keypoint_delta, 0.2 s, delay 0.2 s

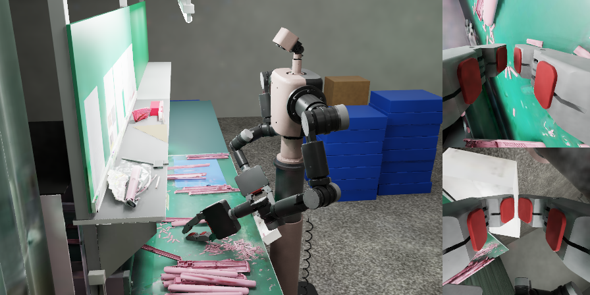R 235 1012 1782, 40 65 -65, 87 -48 6, 9. L -151 1010 1638, -74 57 35, 47 82 -33, 22. Camera 1027, 0 34 94, 100 0 0

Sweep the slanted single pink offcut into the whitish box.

R500500500504498500496502500 L500501502506505507504497512
